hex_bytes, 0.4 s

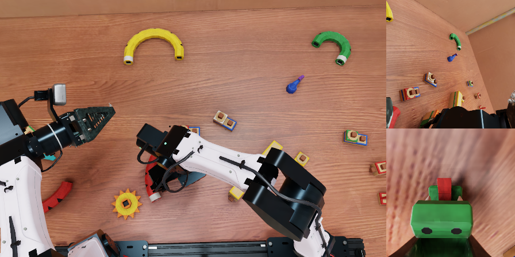R -21 866 196, 11 99 7, -48 -1 87, 29. L -203 651 271, 77 27 58, 50 -82 -29, 91. Camera 908, -1 94 34, 100 1 0

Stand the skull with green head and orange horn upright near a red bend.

7FF8057FD800800800FFF800800800800800800013
